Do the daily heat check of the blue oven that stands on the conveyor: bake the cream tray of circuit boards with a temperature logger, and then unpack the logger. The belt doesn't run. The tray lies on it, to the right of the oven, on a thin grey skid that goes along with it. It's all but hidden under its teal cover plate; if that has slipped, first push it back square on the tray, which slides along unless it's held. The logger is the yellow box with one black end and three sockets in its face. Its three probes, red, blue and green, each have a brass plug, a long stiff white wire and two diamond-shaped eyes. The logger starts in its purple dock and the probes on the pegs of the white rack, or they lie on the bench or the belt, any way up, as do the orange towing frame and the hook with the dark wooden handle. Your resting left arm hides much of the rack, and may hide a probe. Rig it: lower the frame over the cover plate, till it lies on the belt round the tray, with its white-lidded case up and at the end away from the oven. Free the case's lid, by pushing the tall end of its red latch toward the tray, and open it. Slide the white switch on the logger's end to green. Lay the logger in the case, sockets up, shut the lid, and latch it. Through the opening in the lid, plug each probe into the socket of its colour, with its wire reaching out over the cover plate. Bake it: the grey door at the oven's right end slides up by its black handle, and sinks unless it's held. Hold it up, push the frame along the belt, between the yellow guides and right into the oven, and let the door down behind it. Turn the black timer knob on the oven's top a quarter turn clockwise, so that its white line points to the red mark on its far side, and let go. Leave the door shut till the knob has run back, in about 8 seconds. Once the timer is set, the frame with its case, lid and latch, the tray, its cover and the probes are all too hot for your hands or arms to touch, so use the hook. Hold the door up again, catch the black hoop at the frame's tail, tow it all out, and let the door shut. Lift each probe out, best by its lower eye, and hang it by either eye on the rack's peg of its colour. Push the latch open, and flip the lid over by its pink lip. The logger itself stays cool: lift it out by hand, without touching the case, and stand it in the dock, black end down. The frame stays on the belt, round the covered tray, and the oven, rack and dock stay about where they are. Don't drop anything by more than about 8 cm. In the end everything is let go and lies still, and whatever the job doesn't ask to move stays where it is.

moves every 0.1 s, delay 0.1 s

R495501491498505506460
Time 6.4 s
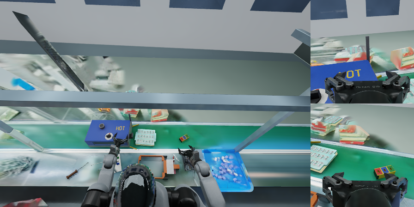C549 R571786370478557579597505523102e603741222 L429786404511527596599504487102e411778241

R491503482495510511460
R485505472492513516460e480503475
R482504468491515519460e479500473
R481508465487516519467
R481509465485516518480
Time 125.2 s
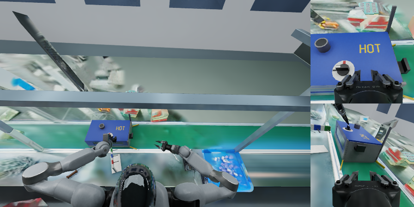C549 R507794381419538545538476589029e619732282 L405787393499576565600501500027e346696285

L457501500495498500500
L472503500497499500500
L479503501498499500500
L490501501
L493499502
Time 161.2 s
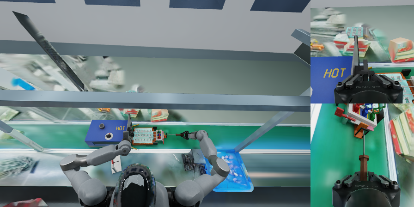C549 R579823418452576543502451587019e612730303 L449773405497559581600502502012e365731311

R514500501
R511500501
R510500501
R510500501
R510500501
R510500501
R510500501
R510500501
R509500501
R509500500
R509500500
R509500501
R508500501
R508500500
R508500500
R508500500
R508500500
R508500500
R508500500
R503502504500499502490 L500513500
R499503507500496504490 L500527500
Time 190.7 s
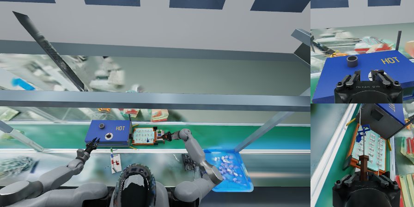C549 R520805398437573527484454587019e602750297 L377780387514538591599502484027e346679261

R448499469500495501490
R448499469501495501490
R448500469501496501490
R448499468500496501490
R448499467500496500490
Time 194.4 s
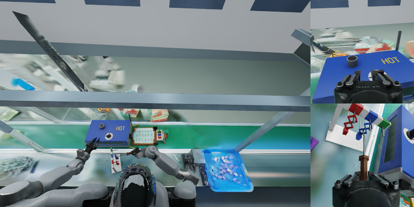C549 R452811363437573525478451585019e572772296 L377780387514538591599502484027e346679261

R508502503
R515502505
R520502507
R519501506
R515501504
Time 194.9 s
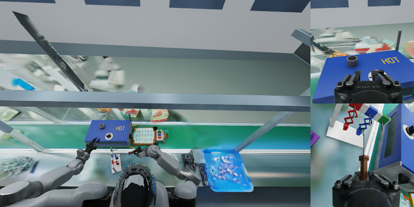C549 R458811365437573526478451585019e575772295 L377780387514538591599502484027e346679261

R511502503
R506502501
R503502500e499502495
R502501499e498503495
hold
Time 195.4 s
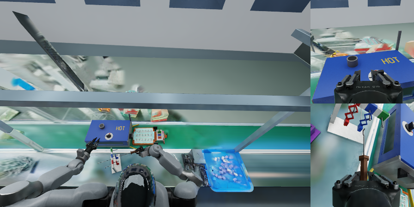C549 R461812366437573526478452585019e578771293 L377780387514538591599502484027e346679261

hold
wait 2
R517502505
R533502511500501500490
R553504520500503499490
R560503522
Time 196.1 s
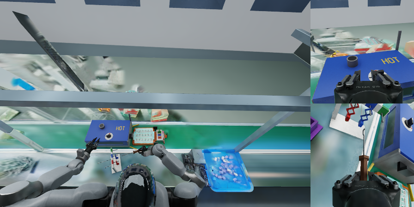C549 R472812369437573525478452585019e584768290 L377780387514538591599502484027e346679261

R566504526501504500490
R567505528500504499490
R566507527499504499490
R566505529500504499490
R566505530500504499490
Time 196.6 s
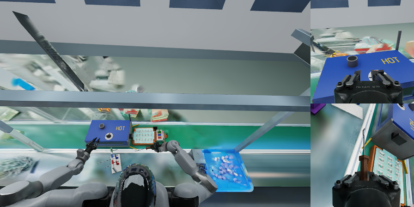C549 R504813380437573528482452586019e598760285 L377780387514538591599502484027e346679261

R565506531500504499490
R565505534500505499490
R564505535500505499490
R562505537500505499490
R561505539500506499490
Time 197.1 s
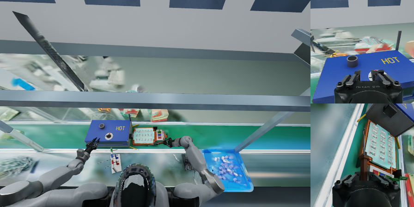C549 R531815393439573531486451586019e604754286 L377780387514538591599502484027e346679261

R558504544500506500490
R556504547499506500490
R547504551499508500490
R540504554500508500490
R525505547500507500490
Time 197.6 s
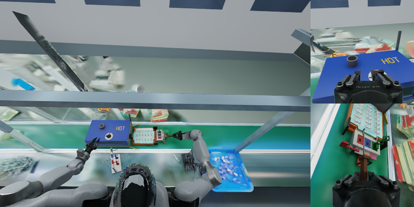C549 R558817414443573537494451587019e601751297 L377780387514538591599502484027e346679261

R516504541499507500490
R507502528500504500490
R505501519500503500490
R504501508
R502500503
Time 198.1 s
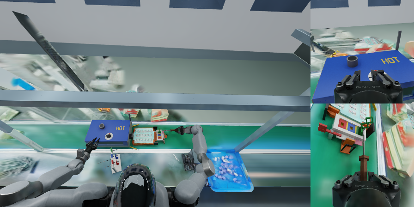C549 R564818429446573541500452588019e594749311 L377780387514538591599502484027e346679261

hold
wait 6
R495499499
R491498498
R490498498
R492500498
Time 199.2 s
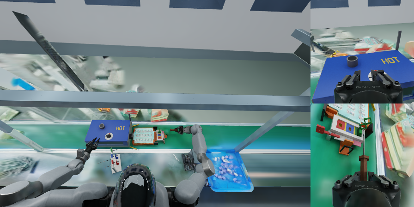C549 R562817429446574541501452588019e594749311 L377780387514538591599502484027e346679261

R492500498
R491501498
R490501499
R490501498
R492501498
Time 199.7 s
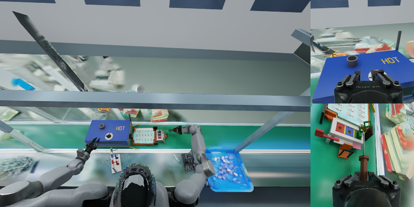C549 R559817429446573541501452587019e594750310 L377780387514538591599502484027e346679261

R496501499
R498501499
R498501499
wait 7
R499496500
R499491500
R500487500
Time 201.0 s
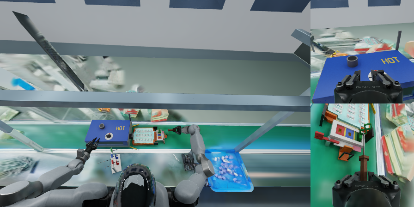C549 R557817429446574541501452588019e594750310 L377780387514538591599502484027e346679261

R502485500
R502481501
R502479502
R505475501503498501490
R508474498505497502490
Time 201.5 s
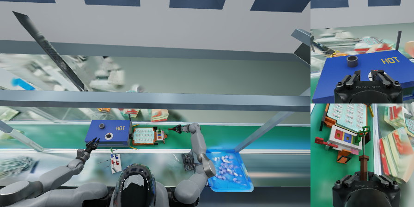C549 R557809428446573541500452588019e596749308 L377780387514538591599502484027e346679261

R515484490511493503490
R519495482516489504490
R502504469515488503490
R480504462513488503490
R458502462508489502490
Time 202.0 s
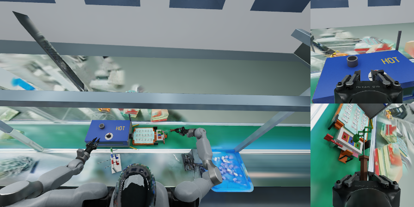C549 R557805418434559546488431571019e603750296 L377780387514538591599502484027e346679261

R454501465504493500490
R449497470503494500490
R449498470502495500490
R449498471501495500490e502502490
R446499470501495500490e500503493
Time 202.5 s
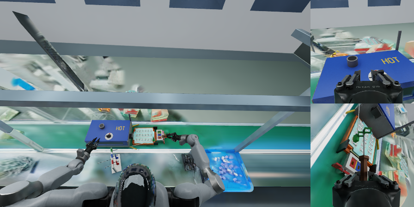C549 R535806405430558543482428567019e604754286 L377780387514538591599502484027e346679261

R448500472500496499490
R447499472499496499490
R445498474498497499490
R445498475497498499490
R443498476496498499490
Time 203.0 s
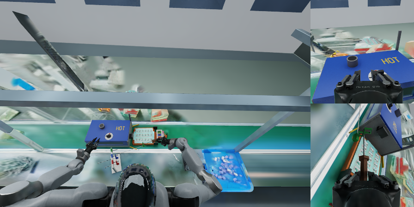C549 R509807393430561538477430568019e600758285 L377780387514538591599502484027e346679261

R444498478495499499490
R443496481494500499490
R443496483493501498490
R442496485492502498490
R442496486491502498490
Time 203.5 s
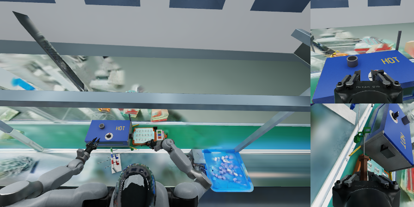C549 R478807383434568531476442578019e586766293 L377780387514538591599502484027e346679261

R450496489492502499490
R459497492493502499490
R474500495495502498490
R482499497497501499490
R493500500
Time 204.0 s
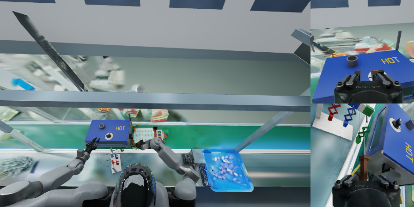C549 R460806380436572526478451584019e572770301 L377780387514538591599502484027e346679261

hold
hold
hold
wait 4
R494499498
R487499495
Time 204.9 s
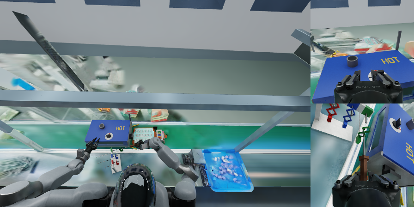C549 R459806380436573526479452585019e570770302 L377780387514538591599502484027e346679261

R482500493
R482500493
R484500494
R484499495e494498507
R487500496e496497507
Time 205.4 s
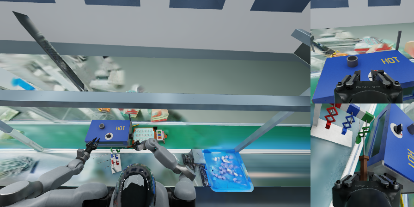C549 R451806377436573525479452585019e566771303 L377780387514538591599502484027e346679261

R490500497
R494503498
R496505499
R499509499
R499513498
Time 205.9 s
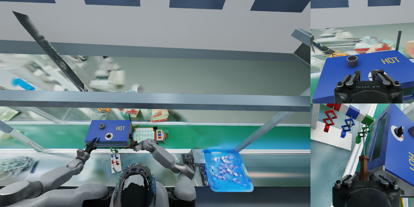C549 R447807377436573526479451585019e564771305 L377780387514538591599502484027e346679261

R500513499
R500512499e504498502
R500507499e504497503
R502504500
R508501503
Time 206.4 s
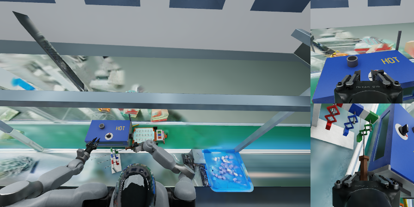C549 R447811376436573525478452585019e566770304 L377780387514538591599502484027e346679261

R515501505
R519500507
R518500506
R514500504
R510500502
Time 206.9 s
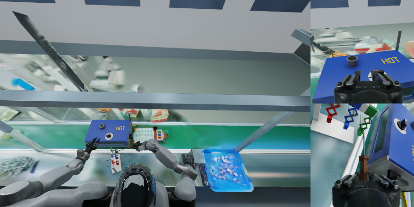C549 R454812379436573526479451585019e569769304 L377780387514538591599502484027e346679261

R504500500
R501500499
hold
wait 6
R518501498499498499490
R535502497498497498490
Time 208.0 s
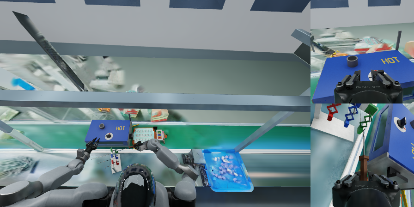C549 R457812378436573524478452585019e572769303 L377780387514538591599502484027e346679261

R555503502498497497490
R562503501497496498490
R569504505498499497490
R569505507499500497490
R567505507499500497490
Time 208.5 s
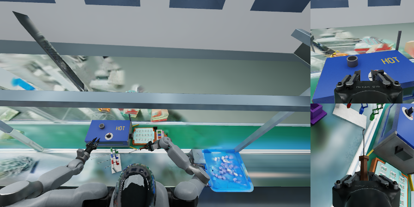C549 R488813377437576517470457585019e591761296 L377780387514538591599502484027e346679261

R568506510499502497490
R568507512500503497490
R568508512500503497490
R567508513500504498490
R568508515501505498490
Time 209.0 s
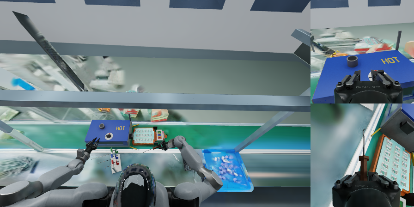C549 R521815381441578518471458586019e605751288 L377780387514538591599502484027e346679261

R569508515501505497490
R568508515501506497490
R568508516501507498490
R568509516501507498490
R566509519502509497490
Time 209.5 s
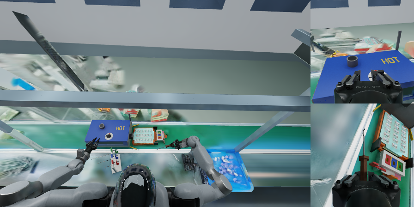C549 R551818386445580524476457587019e612744282 L377780387514538591599502484027e346679261

R562508521503511498490
R549508521503511499490
R539508521503512499490
R524506517503510500490
R514505511502507500490
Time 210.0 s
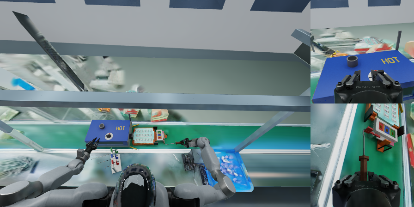C549 R575821395452579538491453588019e615741280 L377780387514538591599502484027e346679261

R506503506501503500490
R502501503
hold
hold
hold
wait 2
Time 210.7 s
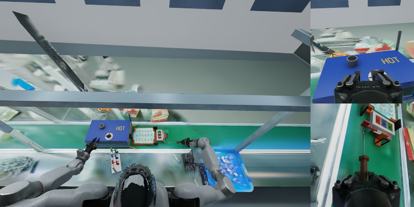C549 R578823397454579540495452588019e614742280 L377780387514538591599502484027e346679261

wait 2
R490500499
R480500498
R475500496
R478501496
R482501498
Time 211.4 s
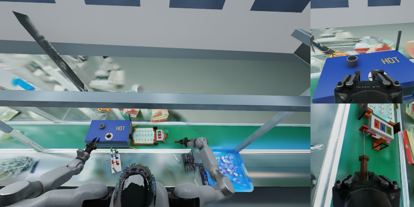C549 R571822397454579541495452587019e613743280 L377780387514538591599502484027e346679261

R482501500
R484501502
R486500504
R496499503
R504498501
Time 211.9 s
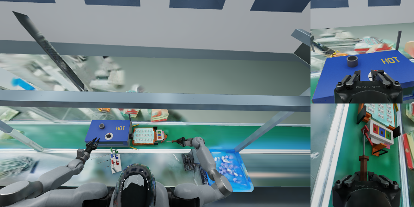C549 R566822399454579541495452587019e612745281 L377780387514538591599502484027e346679261

R519496501
R532493501
R537494513
R533495523
R530497540
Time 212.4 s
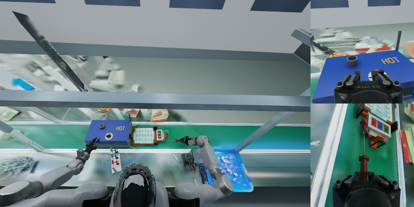C549 R577820402454579541494452587019e612743285 L377780387514538591599502484027e346679261

R531499551500501499490
R517506558
R504514558
R485521539499501500490
R476521521
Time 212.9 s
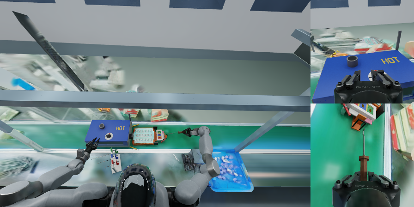C549 R584822427454579541493451587019e599744309 L377780387514538591599502484027e346679261

R481518506
R486511503
R496504502
R498502500
hold
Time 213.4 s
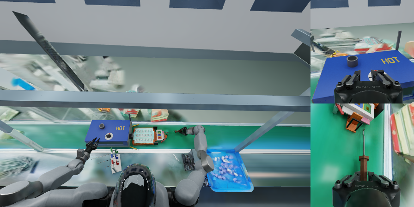C549 R577828431455579541494451587019e593745316 L377780387514538591599502484027e346679261

hold
R492501499500501499490
R484501498
R480500497
R483500497
R489498498
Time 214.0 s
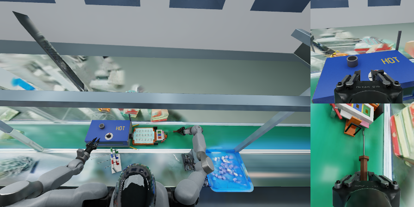C549 R572828431456579542495451587019e593747314 L377780387514538591599502484027e346679261

R494497498
R498489499
R498482498499500501490
R493475499500500502490
R488471500500500502490
